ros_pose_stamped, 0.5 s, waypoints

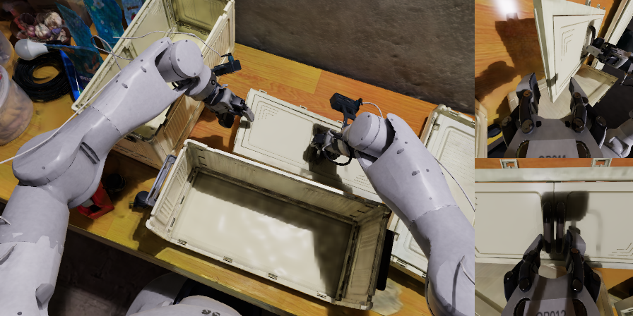R 592 -81 99, 22 34 -92, 11 -94 -32, 41. L 567 135 157, 8 -61 -79, 8 -79 61, 58. Camera 182 6 938, 33 12 -93, 35 -94 0
right_pose: {position: {x: 0.5919, y: -0.0813, z: 0.0987}, orientation: {x: -0.978, y: -0.036, z: -0.119, w: 0.168}}
right_gripper: {position: 0.0407}
left_pose: {position: {x: 0.5669, y: 0.1350, z: 0.1575}, orientation: {x: 0.944, y: 0.050, z: 0.026, w: 0.324}}
left_gripper: {position: 0.0583}

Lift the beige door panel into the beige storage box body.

right_pose: {position: {x: 0.5919, y: -0.0812, z: 0.0988}, orientation: {x: -0.978, y: -0.036, z: -0.119, w: 0.168}}
right_gripper: {position: 0.0000}
left_pose: {position: {x: 0.5679, y: 0.1273, z: 0.1403}, orientation: {x: 0.944, y: 0.050, z: 0.023, w: 0.324}}
left_gripper: {position: 0.0013}
